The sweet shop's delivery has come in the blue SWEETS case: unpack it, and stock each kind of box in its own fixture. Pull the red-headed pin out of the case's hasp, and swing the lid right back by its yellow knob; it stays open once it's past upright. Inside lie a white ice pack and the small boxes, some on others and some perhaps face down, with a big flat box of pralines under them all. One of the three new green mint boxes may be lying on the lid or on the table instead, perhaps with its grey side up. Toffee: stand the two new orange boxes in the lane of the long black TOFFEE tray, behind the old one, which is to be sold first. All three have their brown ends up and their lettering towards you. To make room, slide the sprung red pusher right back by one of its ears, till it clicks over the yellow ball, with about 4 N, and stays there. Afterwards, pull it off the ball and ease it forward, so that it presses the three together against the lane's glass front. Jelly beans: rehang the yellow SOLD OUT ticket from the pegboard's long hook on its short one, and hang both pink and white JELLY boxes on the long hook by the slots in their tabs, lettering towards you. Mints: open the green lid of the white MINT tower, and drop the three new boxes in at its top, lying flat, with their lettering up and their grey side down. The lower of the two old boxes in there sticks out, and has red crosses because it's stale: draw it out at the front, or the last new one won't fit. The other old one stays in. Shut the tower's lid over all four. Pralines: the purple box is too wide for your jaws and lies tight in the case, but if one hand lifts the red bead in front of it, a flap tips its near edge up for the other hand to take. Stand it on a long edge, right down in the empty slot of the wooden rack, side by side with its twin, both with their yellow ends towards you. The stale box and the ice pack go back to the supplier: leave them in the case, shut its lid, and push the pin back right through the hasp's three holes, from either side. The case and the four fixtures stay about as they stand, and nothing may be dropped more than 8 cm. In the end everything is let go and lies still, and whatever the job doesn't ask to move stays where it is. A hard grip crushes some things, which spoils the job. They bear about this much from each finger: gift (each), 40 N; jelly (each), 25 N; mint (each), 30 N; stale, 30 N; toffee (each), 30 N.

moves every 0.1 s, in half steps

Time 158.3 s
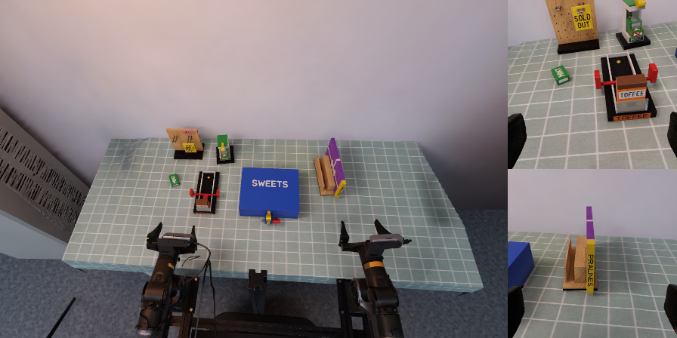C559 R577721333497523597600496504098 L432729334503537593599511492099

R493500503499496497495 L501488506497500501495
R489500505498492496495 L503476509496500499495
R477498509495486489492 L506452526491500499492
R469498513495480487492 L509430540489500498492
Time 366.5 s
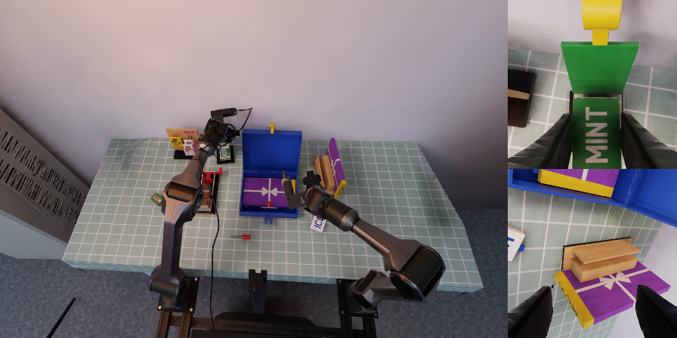C559 R545721361515582555477449583057 L463735428495587549599499512031

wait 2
L503500499501502498500
hold
L503502499
L503500499
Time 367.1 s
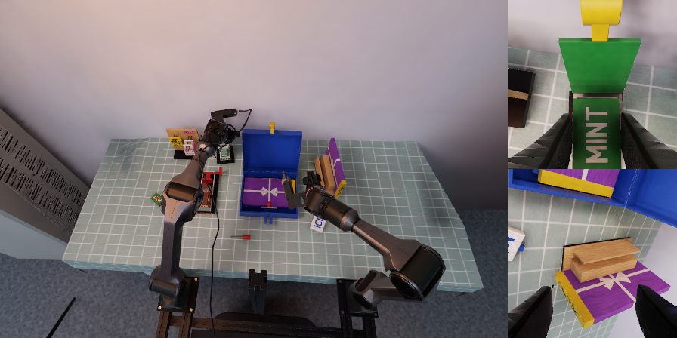C559 R545721361515582555477449583057 L463736428495587549599499511031

L503504499
L503508499
L500508500
L500506500
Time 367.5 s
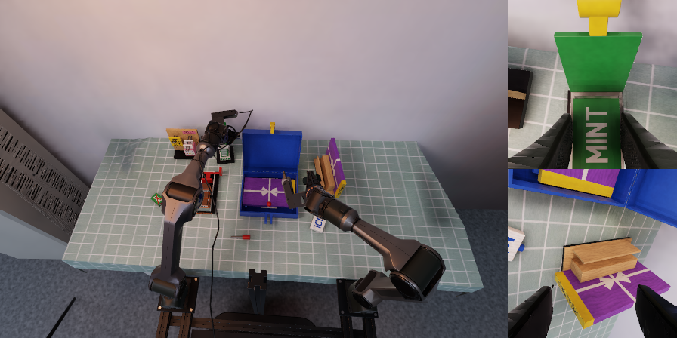C559 R545721361515582555477449583057 L463737428495587549599499511031

hold
hold
hold
hold
hold
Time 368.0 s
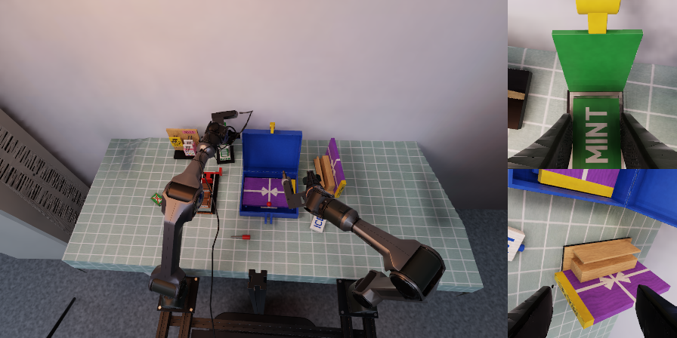C559 R545721361515582555477449583057 L463738428495587550599499510031

L500498500501500498514
L500496500500500500513
L500496500500500500508
hold
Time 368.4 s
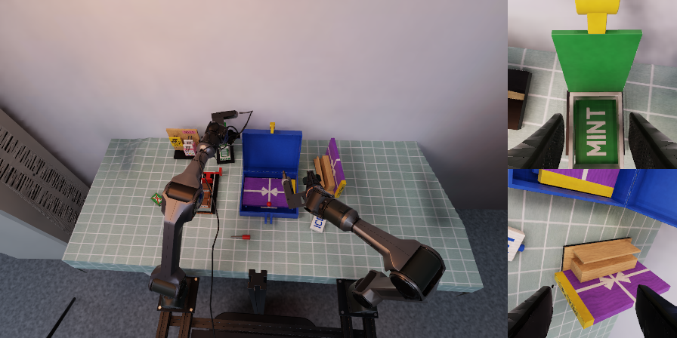C559 R545721361515582555477449583057 L463738428496587550599499510043

hold
hold
hold
hold
L499496497
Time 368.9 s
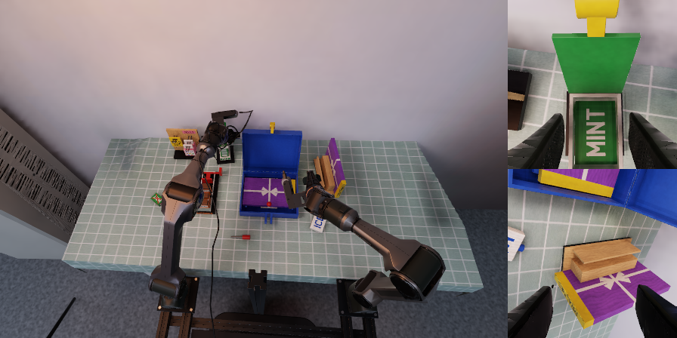C559 R545721361515582555477449583057 L463737428496586550599499510043

L501492496
L500476490
L501458488
L501438488506500499495
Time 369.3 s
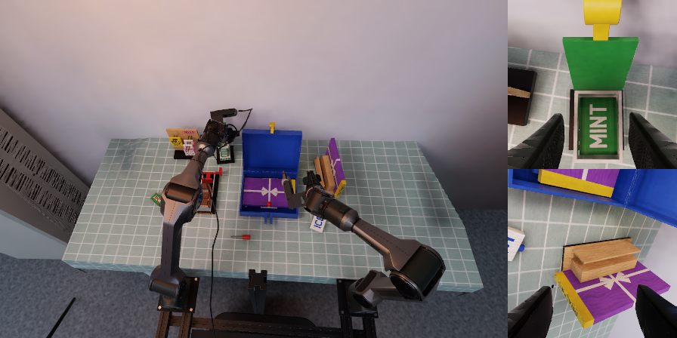C559 R545721361515582555477449583057 L463733427495586550599499511043

L502422494512502501495
L503414507520502502494
L502412518527502504500
L498420528531500504500
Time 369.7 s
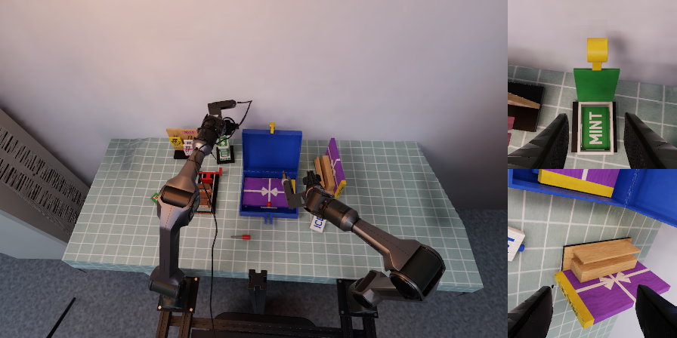C559 R545721361515582555477449583057 L463720428495581559599498511037

L495428535534500504500
L497444532528500502500
L499460526522500503500
L501478516513500502500
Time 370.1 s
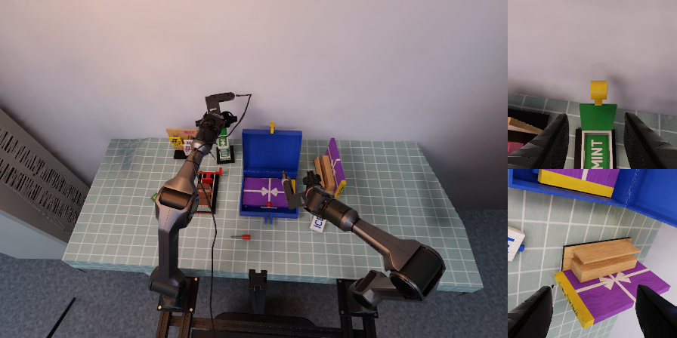C559 R545721361515582555477449583057 L462712432494573568599498511037

L503488509509500501500
L504494505
L505496503
L505498503
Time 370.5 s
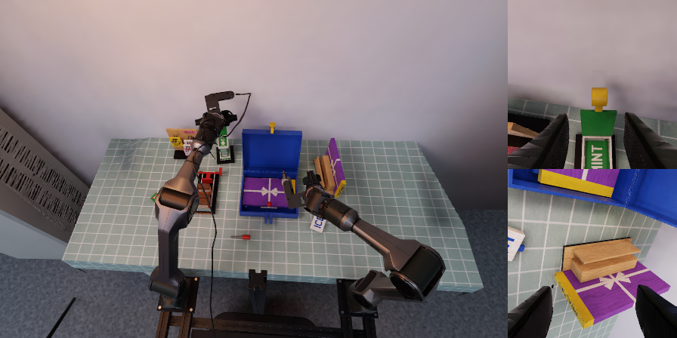C559 R545721361515582555477449583057 L462710433493571570599498512037

L505500503
L503502502
hold
hold
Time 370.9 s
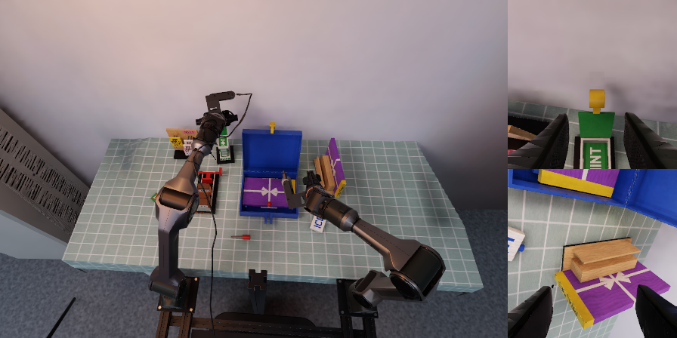C559 R545721361515582555477449583057 L462710433494570571599498511037

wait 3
R506500499501504503500 L500506507
R511500498501508506500 L501512513499502502500
R524502497500518510500 L499524526
R534500497500526517500 L497540539
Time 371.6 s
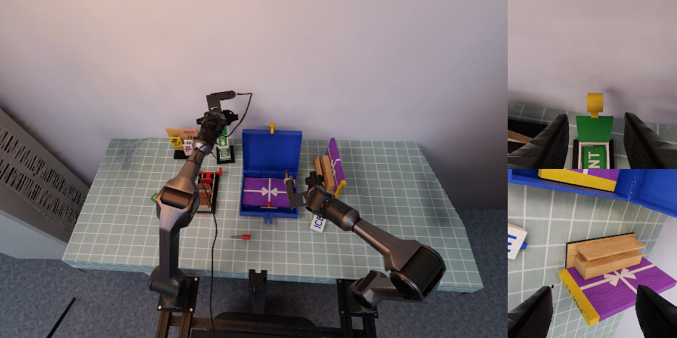C559 R548722361517583554482449584057 L463712435494570571599498511037

R544498496501536523500 L496552545
R548498494502540526500 L494558547
R551500493502542528500 L491552538
R552500492502542528500 L490542529
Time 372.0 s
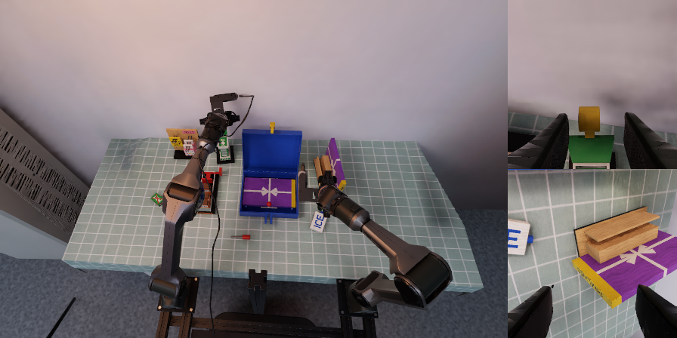C559 R555722360518585550504448586057 L463719441493570571600499510037

R548500494502540528500 L491528520
R542498495502536526500 L493516514
R531498497502528521500 L492508509
R521496498503520514500 L493506507
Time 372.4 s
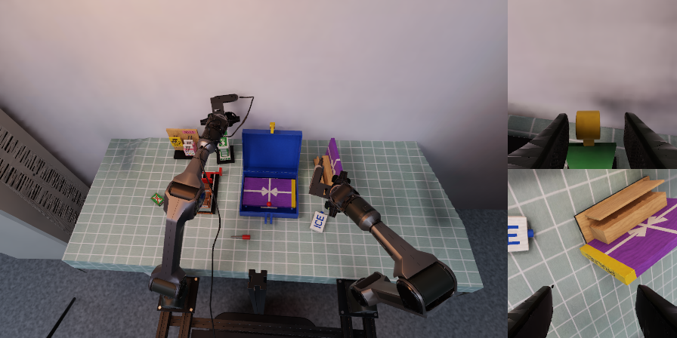C559 R563723360517587546529451582057 L463722442494570571600499509037

R508496498503510509500 L493506507
R503496499503506507500 L491506506
R498496499 L491506506498498499495
R498494499 L492504504498498499495
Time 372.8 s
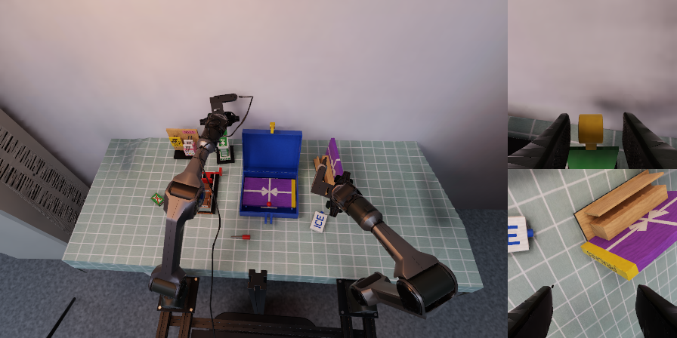C559 R564723359517587546533451581057 L462723443494570571600499510034

R497494501 L496504502498500499492
R497494501 L498504499498500499492
R498496499 L499504497498500499492
L499502497500500500492
